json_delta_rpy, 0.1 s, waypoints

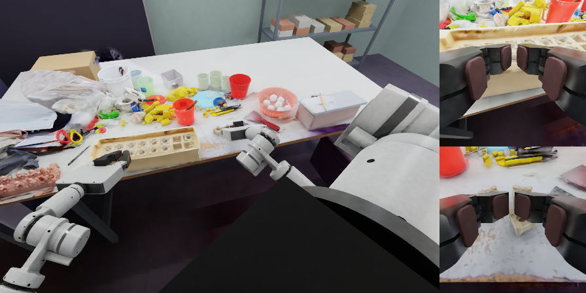R 593 -595 55, 71 -33 -62, -47 -88 -8, 13. L 750 -120 103, 63 -62 -47, -69 -72 1, 22. Base. Head -42 48. Camera 45 -42 785, 50 -45 -74, -67 -74 -1

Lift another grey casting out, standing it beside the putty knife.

{"right": {"position": {"x": 0.4, "y": 0.1, "z": -4.6}, "rotation": {"roll": 0.0, "pitch": -0.1, "yaw": 0.0}}, "left": {"position": {"x": 0.0, "y": 0.1, "z": 0.2}, "rotation": {"roll": 0.8, "pitch": 0.5, "yaw": 0.0}}, "base": {"forward": -0.1, "left": 0.0, "turn_left": 0.0}, "head": {"pan": 0.2, "tilt": 0.0}}
